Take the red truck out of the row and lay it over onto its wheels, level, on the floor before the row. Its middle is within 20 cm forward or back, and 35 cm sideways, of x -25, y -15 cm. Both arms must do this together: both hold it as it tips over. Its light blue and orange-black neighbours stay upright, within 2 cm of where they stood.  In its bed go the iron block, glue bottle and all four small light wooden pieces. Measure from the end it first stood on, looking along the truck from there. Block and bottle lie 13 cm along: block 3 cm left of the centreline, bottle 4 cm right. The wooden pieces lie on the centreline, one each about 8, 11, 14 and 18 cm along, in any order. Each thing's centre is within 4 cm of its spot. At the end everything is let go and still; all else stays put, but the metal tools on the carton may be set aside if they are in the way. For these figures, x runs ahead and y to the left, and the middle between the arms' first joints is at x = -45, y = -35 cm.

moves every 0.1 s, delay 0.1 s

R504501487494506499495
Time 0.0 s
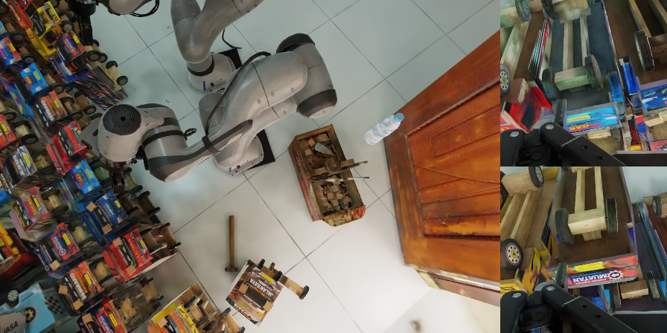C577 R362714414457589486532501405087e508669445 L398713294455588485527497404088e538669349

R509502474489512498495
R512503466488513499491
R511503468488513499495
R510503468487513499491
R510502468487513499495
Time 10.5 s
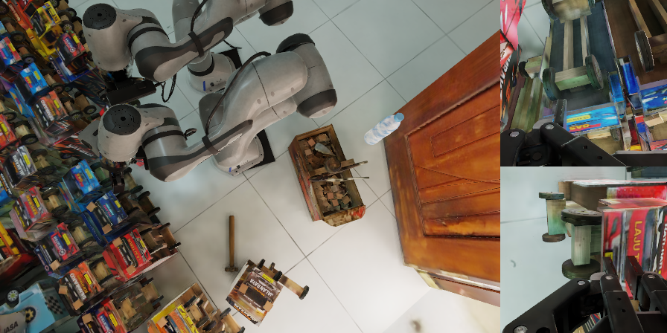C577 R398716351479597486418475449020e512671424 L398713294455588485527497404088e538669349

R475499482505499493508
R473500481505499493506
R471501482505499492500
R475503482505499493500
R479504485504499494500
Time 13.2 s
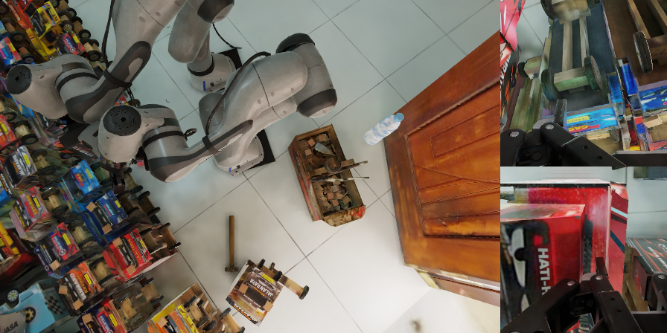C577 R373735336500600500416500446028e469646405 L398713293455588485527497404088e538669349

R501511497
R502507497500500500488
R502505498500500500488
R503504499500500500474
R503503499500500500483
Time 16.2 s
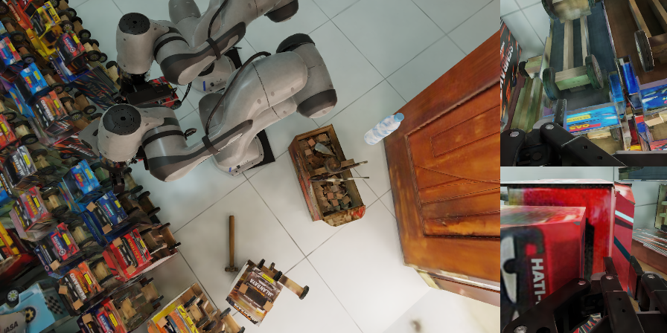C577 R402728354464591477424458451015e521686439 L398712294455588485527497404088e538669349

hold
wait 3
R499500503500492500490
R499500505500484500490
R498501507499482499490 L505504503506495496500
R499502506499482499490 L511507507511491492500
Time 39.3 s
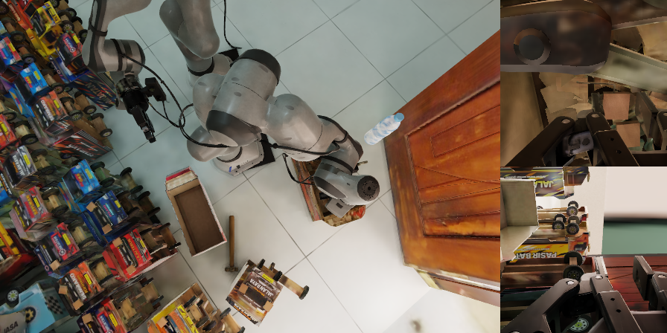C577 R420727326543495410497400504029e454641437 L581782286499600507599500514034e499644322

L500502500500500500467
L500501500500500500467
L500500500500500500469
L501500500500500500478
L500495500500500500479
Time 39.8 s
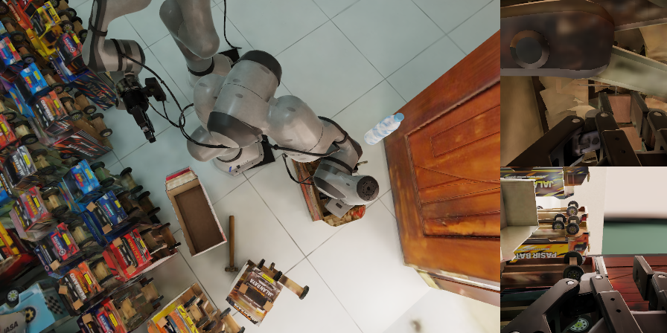C577 R420727326543495410497400504029e454641437 L581783286499600507599500514022e498643323

L500490499500500500479
L500471499
L500457498
L500449499
L499452499
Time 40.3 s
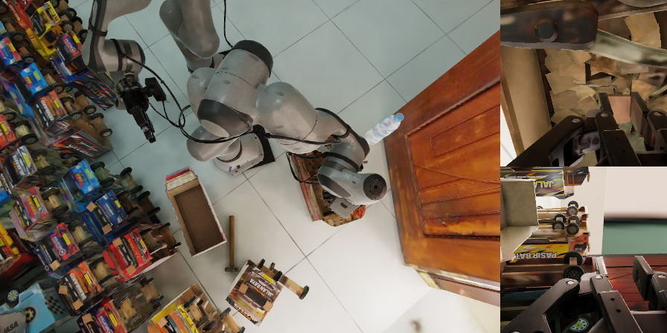C577 R420727326543495410497400504029e454641437 L582770285499600506599500514022e493642328

L500455498
L499453498
L499472500
L499492501
L500506501
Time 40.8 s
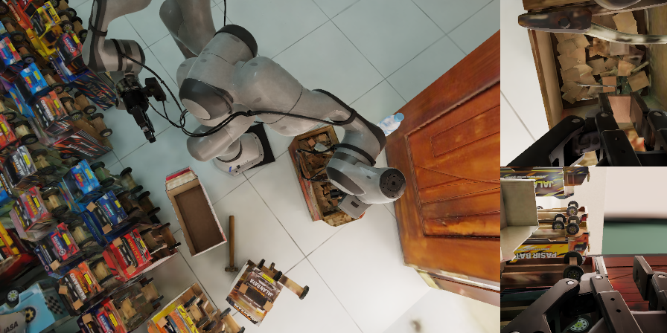C577 R420727326543495410497400504029e454641437 L581750284498600507599501514022e485641336

L502502500
hold
hold
hold
hold
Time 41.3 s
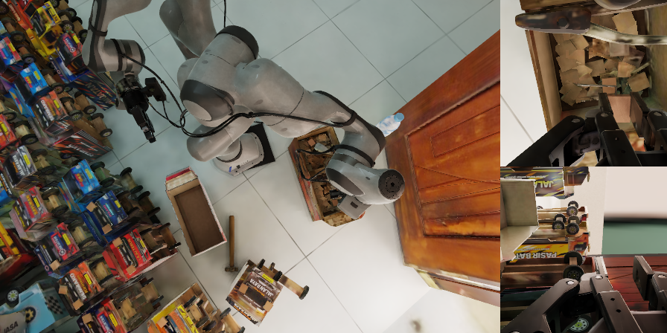C577 R420727326543495410497400504029e454641437 L582751284499600507599500514022e484641337

hold
L486500497500504500490
L472499494499508499490
L464499492499509499490
L467499494498509499490
L469500493499510500490
L468500492499510499490
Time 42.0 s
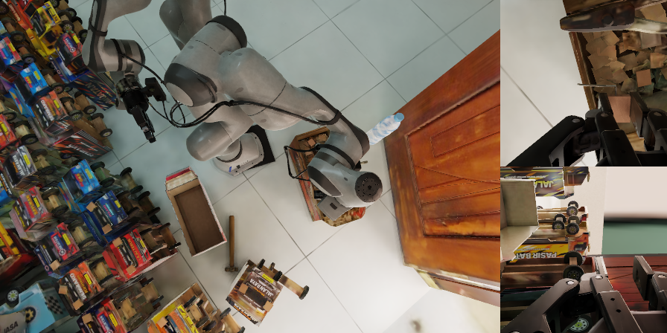C577 R420727326543495410497400504029e454641437 L566750280500600506600500497022e477642345

L467499493499509499490
L467499493499509499490
L467499493499510500490
L467500493499510500490
L468500493499509500490
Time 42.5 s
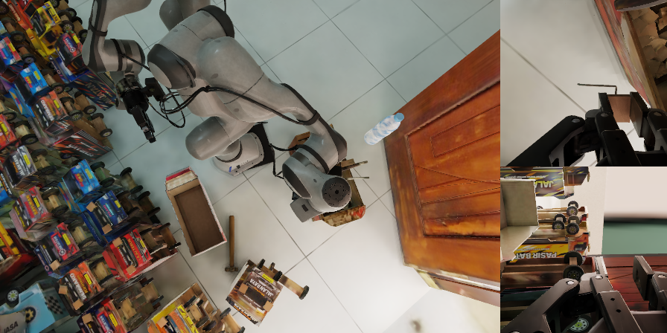C577 R420727326543495410497400504029e454641437 L549750276502600504598499479022e468644355

L467499492498509499490
L466499492498509500490
L466500493499510500490
L467500493499510500490
L466499491499509500490
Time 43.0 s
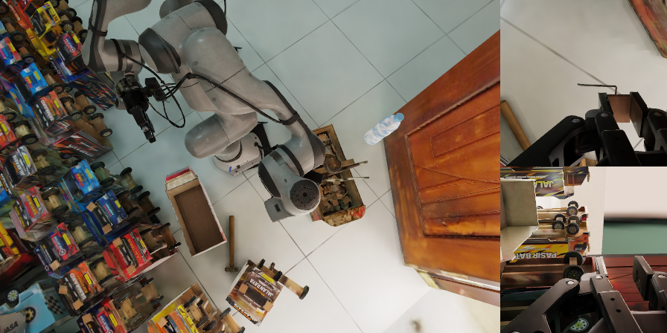C577 R420727326543495410497400504029e454641437 L532749273504600502592497462022e463649366

L466500492498509500490
L466500493499510500490
L466501493499509500490
L466500493499509500490
L466500492499509500490
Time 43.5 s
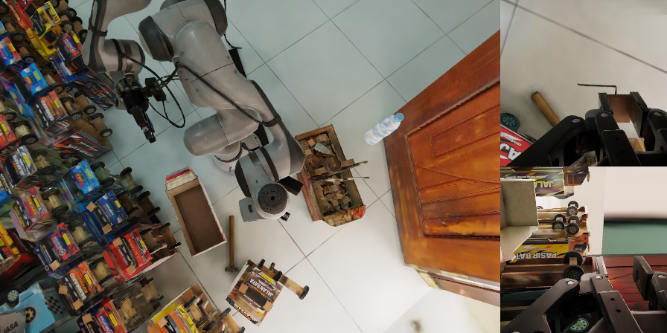C577 R420727326543495410497400504029e454641437 L515749269505600500584495446022e462654375

L466501493499509500490
L466501493499509500490
L466501493498509500490
L466500493498509500490
L466501493499509500490
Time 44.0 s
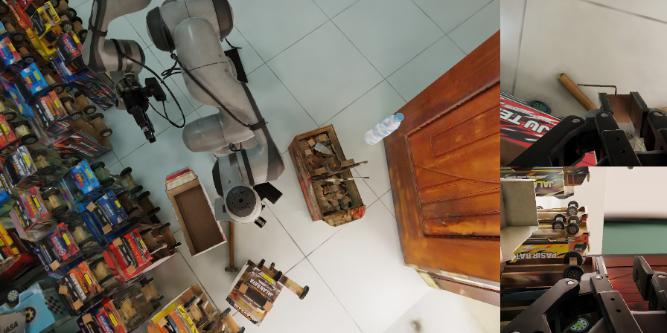C577 R420727326543495410497400504029e454641437 L498749265506600496574493433022e466658381

L466502493499510500490
L466502493499510500490
L466501493499509500490
L466501493499509500490
L466501492499509500490
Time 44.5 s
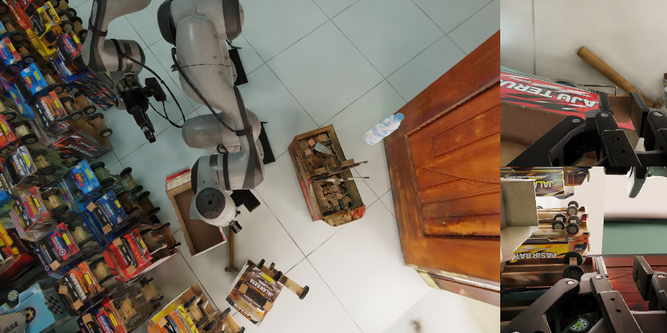C577 R420727326543495410497400504029e454641437 L480750262506600494560492420022e472659383

L466502491499509501490
L469502492499508500490
L474501494499507500490
L479501495499505500490
L488500497
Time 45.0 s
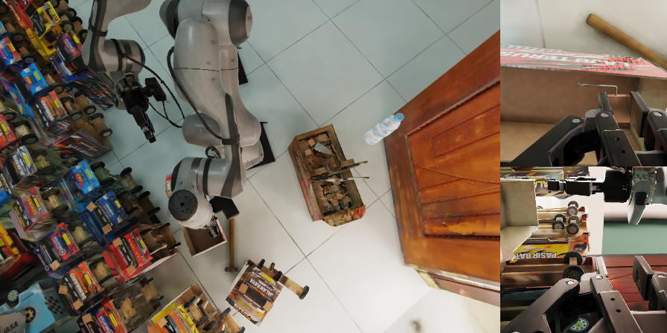C577 R420727326543495410497400504029e454641437 L466750259505600492548490413022e477656381

L490501497500503501490
L489500497500503501490
L487501496500503500490
L489501497
L491500497500502500490
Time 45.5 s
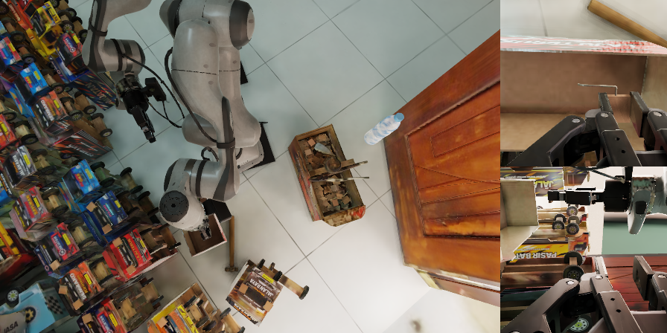C577 R420727326543495410497400504029e454641437 L462751258505599491544490411022e478655379

L491500498500503501490
L491501498
L492501498500502501490
L495500498
L497500498
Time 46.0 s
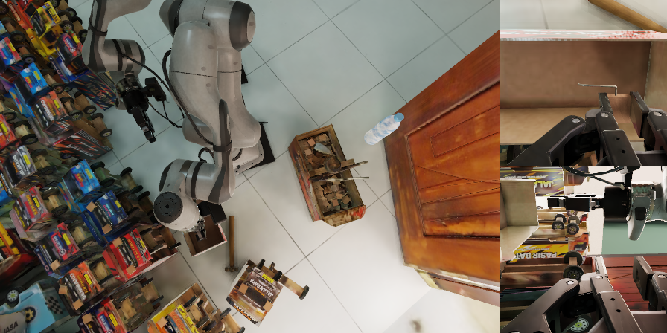C577 R420727326543495410497400504029e454641437 L459751258505599491541490409022e478654377

L498501499
L498501499
hold
hold
hold
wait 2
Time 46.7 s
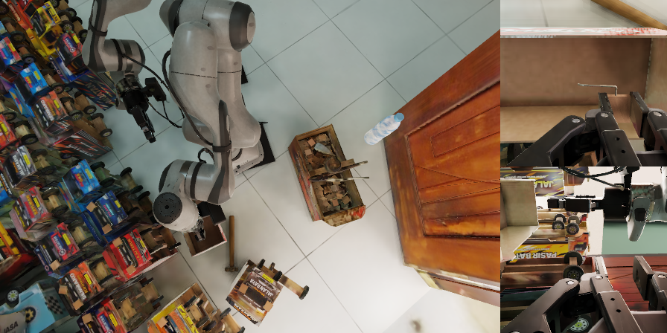C577 R420727326543495410497400504029e454641437 L458751257504600491541490409022e478653376

hold
L502512499
L503524499
L504533498
L503531497
L502529496
L502530496
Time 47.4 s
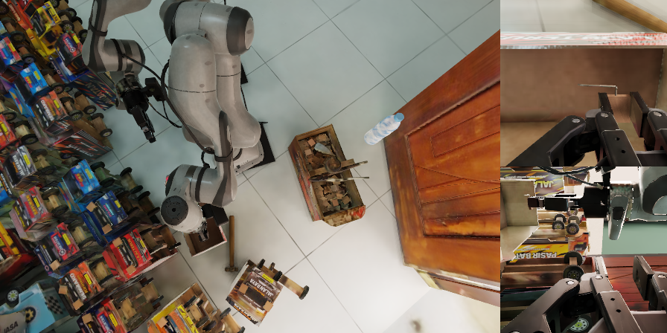C577 R420727326543495410497400504029e454641437 L459765257504600492541491409022e477649367

L502530497
L502529497
L502528497
L502527497
L502520497
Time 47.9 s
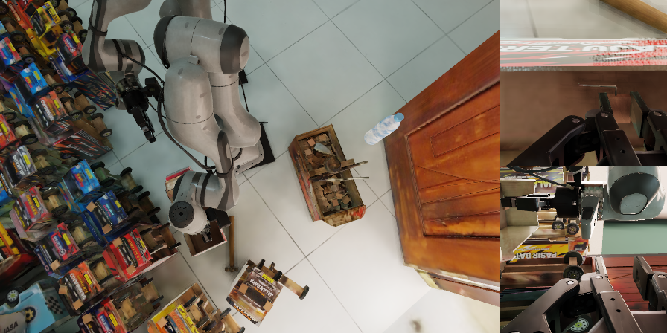C577 R420727326543495410497400504029e454641437 L460780255504600492541491409022e475643353

L502514498
L502507499
L501505499
L501503500499500499514
L501502500499500499509
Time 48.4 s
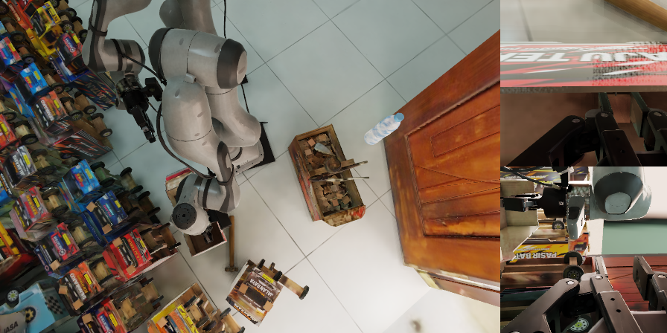C577 R420727326543495410497400504029e454641437 L460784255504600491541490409022e473642345

L501500500500500500509
hold
L501494501
L500489502
L499471503
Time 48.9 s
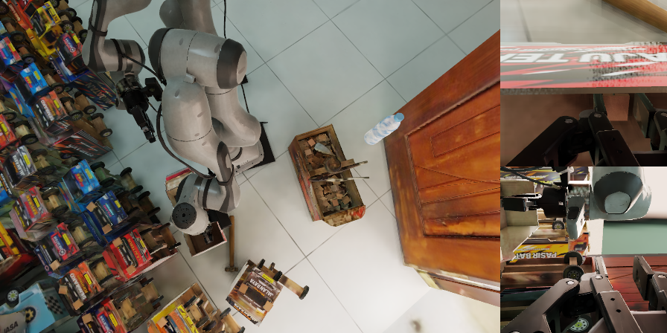C577 R420727326543495410497400504029e454641437 L460783255504599491541490409030e474643350

L498458505
L498447507
L498447508
L498447507
L497446507
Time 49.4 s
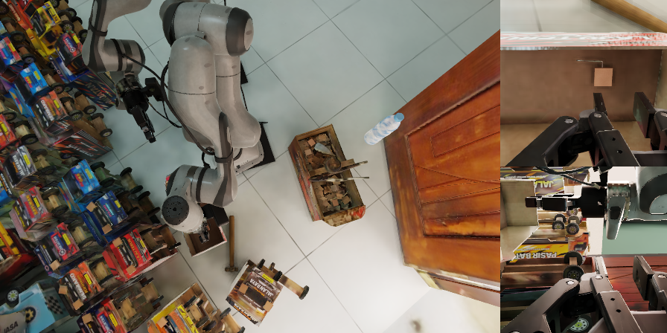C577 R420727326543495410497400504029e454641437 L459758257504599490541490409030e477650371

L499468505e500512520
L501491502e497504506
L502506500
L500502499
hold
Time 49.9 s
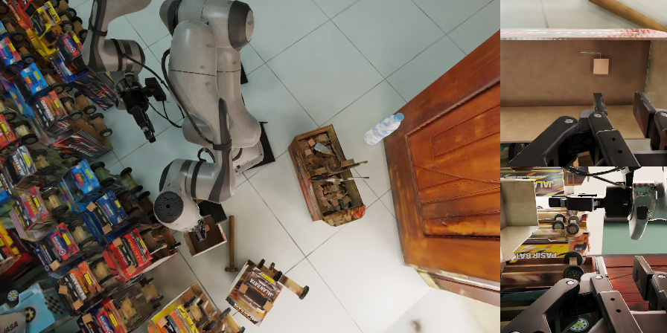C577 R420727326543495410497400504029e454641437 L459750258504600491541490409030e477655379

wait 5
L514499502500496500500
L528499504500491500500
L538499506500489500500
L535499506500490500500
L534499505500490500500
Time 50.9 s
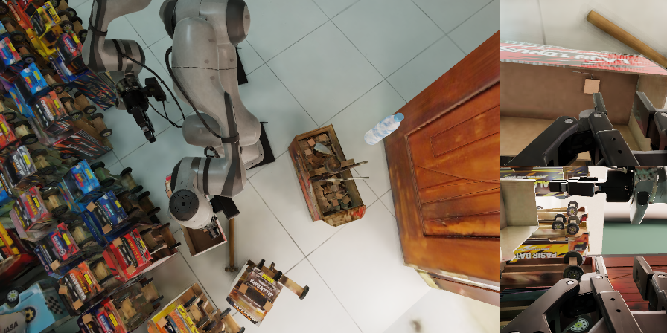C577 R420727326543495410497400504029e454641437 L471749260504600492553491416030e474658382

L534499505500490499500
L534499505500490499500
L534499505500490500500
L535499505500490500500
L535499506500490500500
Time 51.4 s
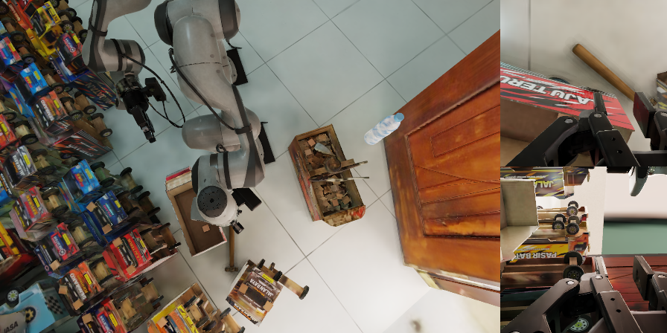C577 R420727326543495410497400504029e454641437 L487749262506600493567491427030e468660384

L534499506501490500500
L535499506501490500500
L535499504501490500500
L535499504500490500500
L535500504500490500500
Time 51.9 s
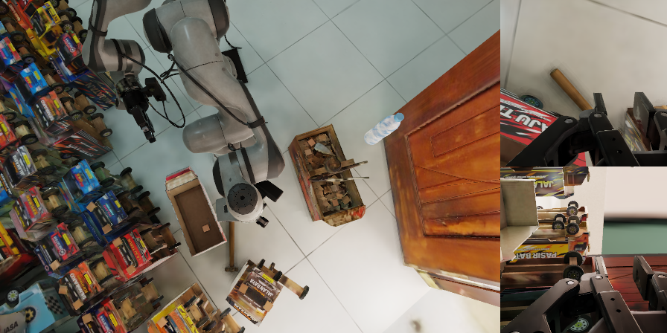C577 R420727326543495410497400504029e454641437 L506748265506600495581492442030e462658379

L535500505500490500500
L535501504500490500500
L535501504501490500500
L535501504501490500500
L535500504501489500500
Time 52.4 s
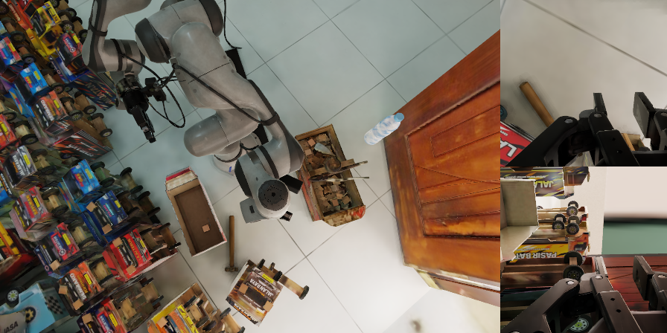C577 R420727326543495410497400504029e454641437 L523748268506600496591493459030e460653371

L535500505500489500500
L535501505500490499500
L535501505500490499500
L535502504501490500500
L535502504501490500500
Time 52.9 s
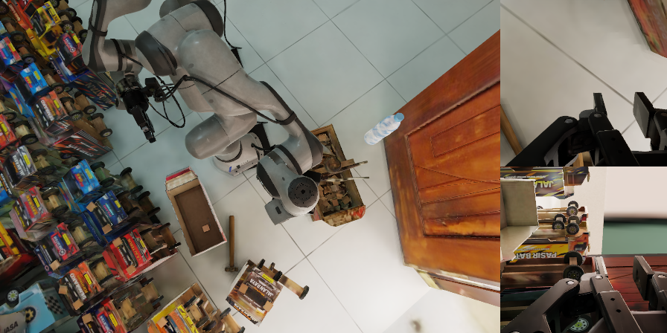C577 R420727326543495410497400504029e454641437 L540749271506600497597493477030e463647361

L536502505501490500500
L535502505500490500500
L536502506500490500500
L535502505501490500500
L535502505501489500500
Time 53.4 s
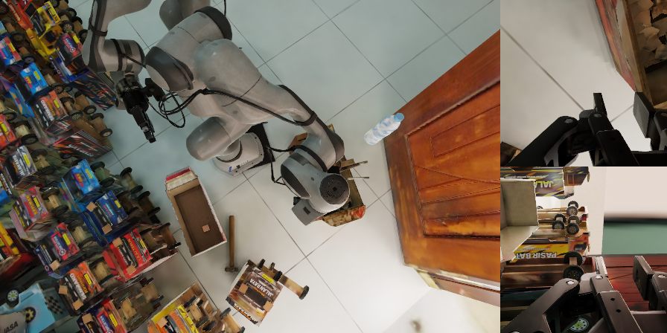C577 R420727326543495410497400504029e454641437 L557749274506600499600494496030e470643350

L535502505501489500500
L535502505501490500500
L532502504500491500500
L528502503500492500500
L522502503500494500500
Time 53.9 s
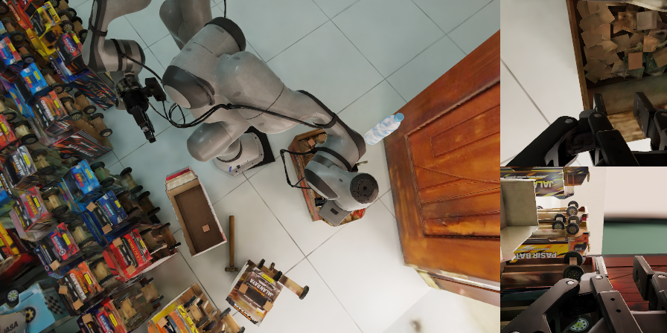C577 R420727326543495410497400504029e454641437 L574750276505600500599495514030e478641341

L512501501500497500500
L510501501500497500500
L511502503500496500500
L513502502501496500500
L511502500
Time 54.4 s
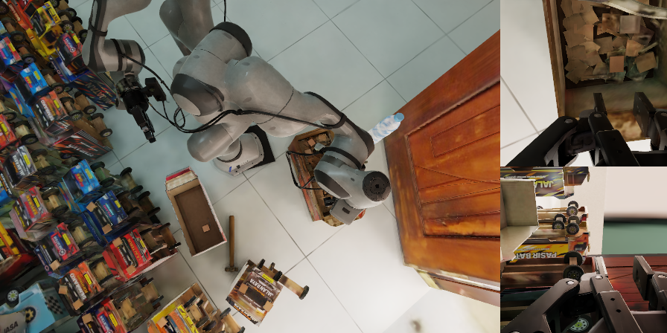C577 R420727326543495410497400504029e454641437 L579750277505600501598495520030e482641337

L508501501500498500500
L508500502500497500500
L509501503
L509501501501498500500
L505502501
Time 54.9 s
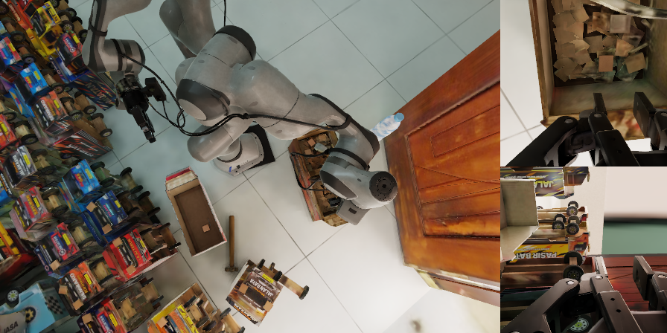C577 R420727326543495410497400504029e454641437 L583751277505600502597495524030e484641335

L502501501
hold
hold
L502513501
L502525501
L504533500499501500500
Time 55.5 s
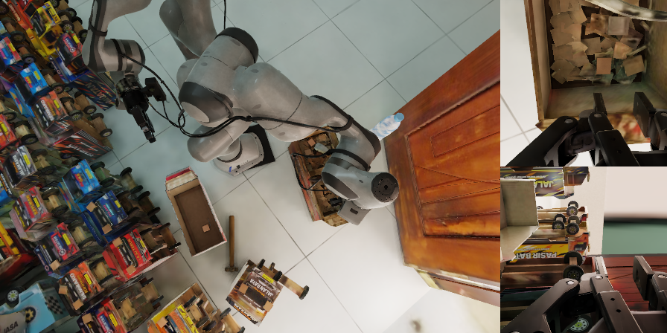C577 R420727326543495410497400504029e454641437 L584755278505600502597495525030e487641333

L503530499
L503527500
L503529500
L503530500
L503530500
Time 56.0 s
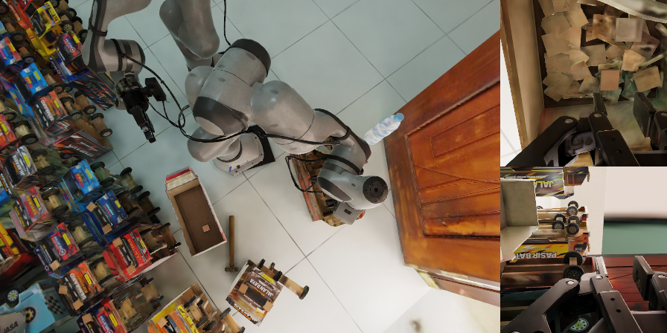C577 R420727326543495410497400504029e454641437 L585771278504600502597495524030e494642326

L502527499
L502525499
L502518499
L502513500
L502507500
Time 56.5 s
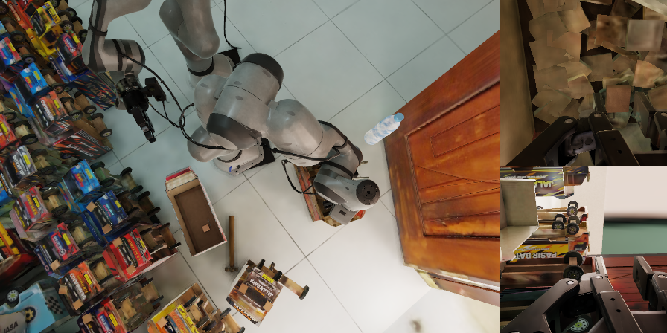C577 R420727326543495410497400504029e454641437 L585782278504600501597495524030e500644320

L501505500
L501502500500500499470
L501501500500500500470
L500501500500500500472
L500501500500500500481
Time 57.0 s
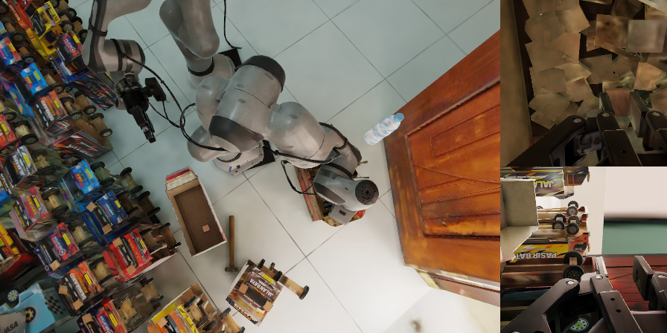C577 R420727326543495410497400504029e454641437 L585783278505600501597495524020e499644320

L500496500500500500481
L500491500500500500481
L499472500
L498457500
L497448501
L496452501
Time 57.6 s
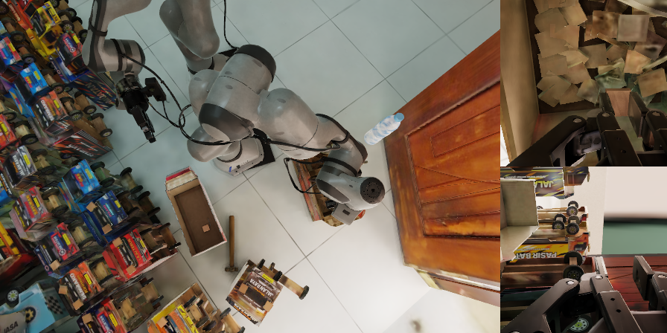C577 R420727326543495410497400504029e454641437 L585767277505600500597495524020e493642327

L497455501
L497453500
L499472501
L499492501
L501506500
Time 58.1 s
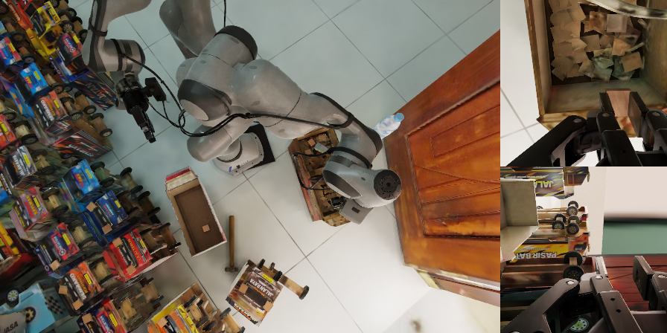C577 R420727326543495410497400504029e454641437 L583750277504600501597496524020e485641335

L502501499
L501498500
hold
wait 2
L485499498501505500490
L471499496502509500490
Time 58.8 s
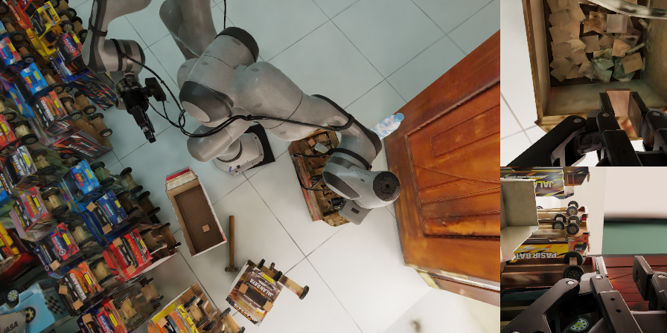C577 R420727326543495410497400504029e454641437 L582751277504600502598495521020e484641336

L463499495501510500490
L467499497501509500490
L468500497501509500490
L467499495501510500490
L466499496501510500490
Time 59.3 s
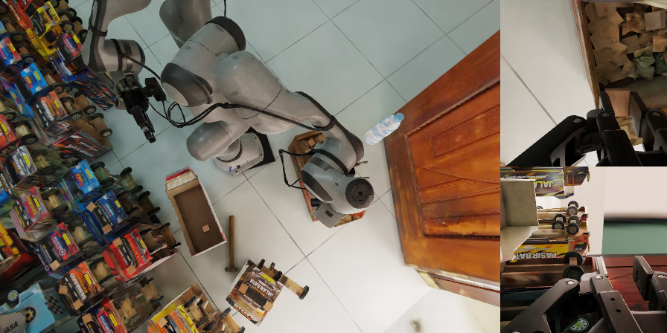C577 R420727326543495410497400504029e454641437 L564750274505600503600495503020e475641344

L467500496501509500490
L466500495501509500490
L466500495501510500490
L467499496501510500490
L467499497501510500490
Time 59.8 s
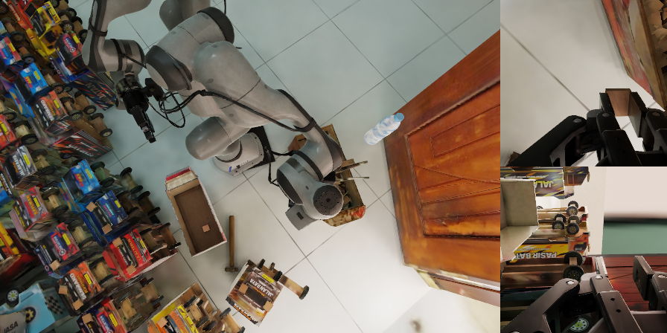C577 R420727326543495410497400504029e454641437 L548750272505600505599495486020e468644353

L466499497501509501490
L466500496501509501490
L466500496501510501490
L466500496501510501490
L465500497501509501490
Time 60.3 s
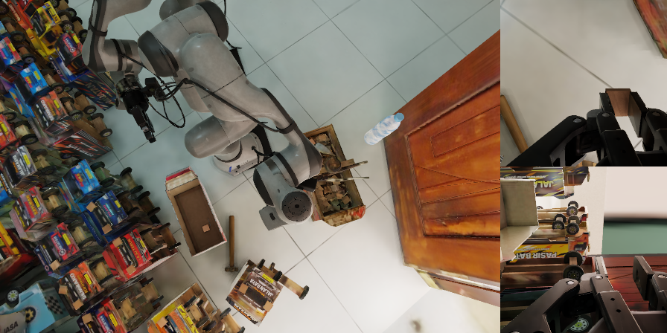C577 R420727326543495410497400504029e454641437 L529749270506600507594497467020e463648363

L465500498501509500490
L465501498501509500490
L465500498501509501490
L465501498501509501490
L465501498501509501490
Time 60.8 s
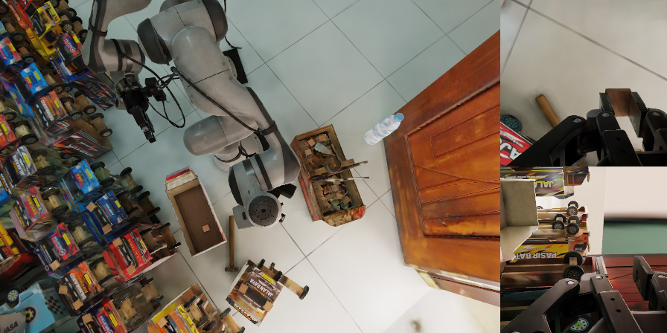C577 R420727326543495410497400504029e454641437 L511749269507599508587498451020e462652372

L465501500501509501490
L466501500501508501490
L465501500500508501490
L465502500500508501490
L465502501501509501490
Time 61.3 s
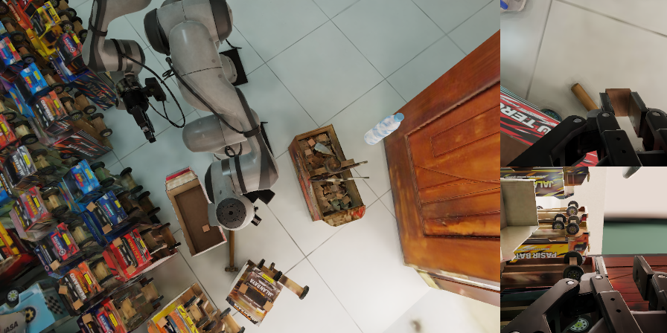C577 R420727326543495410497400504029e454641437 L494750270508599508578499437020e465656378

L465502501502509501490
L464501501501508501490
L464501501501508501490
L465501502501508501490
L465502502501508501490
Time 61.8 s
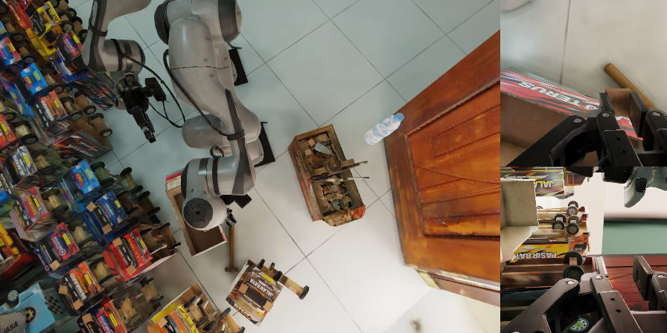C577 R420727326543495410497400504029e454641437 L478751270509599509568501427020e470657381

L465502501501509501490
L464502501501509500490
L464502501502508500490
L464501501501508501490
L468501501501507501490
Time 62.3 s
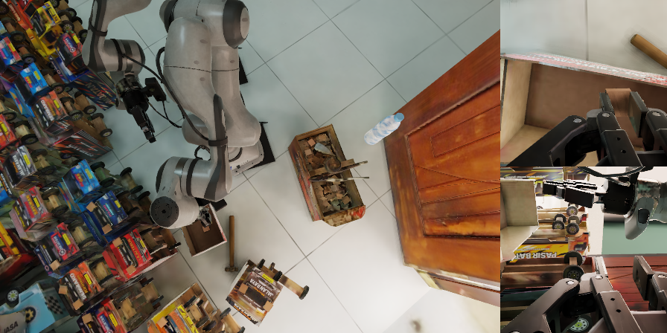C577 R420727326543495410497400504029e454641437 L458752272510599510554503416020e475655379

L473501500501506501490
L477502500501505501490
L486501499501503501490
L489501500500502501490
L489501500500503501490
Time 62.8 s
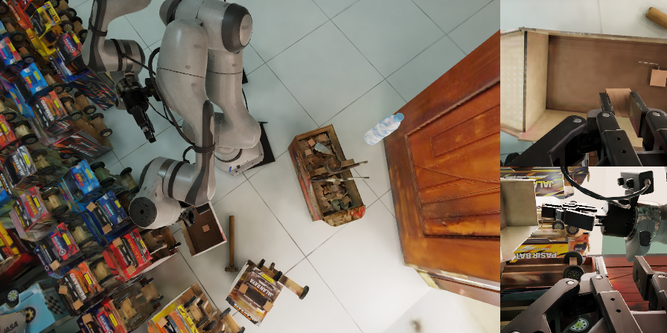C577 R420727326543495410497400504029e454641437 L449752272511599511547504412020e477653375

L487501500500503501490
L489501499501502501490
L491501499501502501490
L490501500
L490500500500502501490
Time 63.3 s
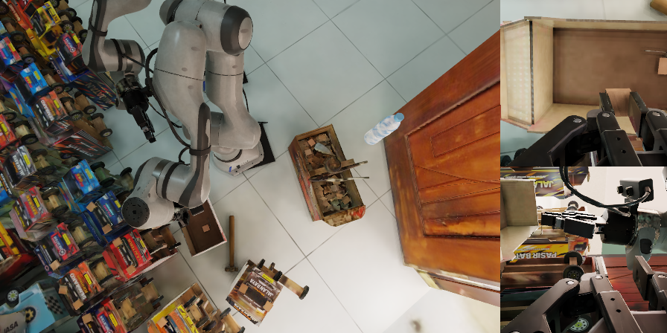C577 R420727326543495410497400504029e454641437 L445752273511599511543505410020e477651374

L491500500
L494501499
L497501499
L498501499
L498500499
